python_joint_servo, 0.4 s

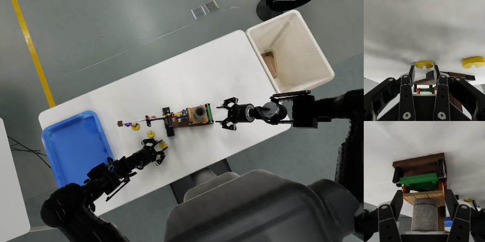R joints 51 -40 -21 87 63 -1 -1, 301 -153 91, 28 54 -80, -91 42 -3, 62. L joints -53 24 37 -73 116 25 -8, 256 143 16, 19 -68 -71, 96 27 0, 40. Camera 235 51 926, 11 -4 -99, -33 -94 0
right.servo_j([0.898, -0.702, -0.368, 1.527, 1.104, -0.015, -0.023])
right.gripper.move(0.062)
left.servo_j([-0.917, 0.416, 0.639, -1.266, 2.026, 0.440, -0.148])
left.gripper.move(0.040)

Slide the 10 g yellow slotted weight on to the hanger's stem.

right.gripper.move(0.063)
left.servo_j([-0.932, 0.433, 0.638, -1.295, 2.028, 0.430, -0.143])
left.gripper.move(0.000)
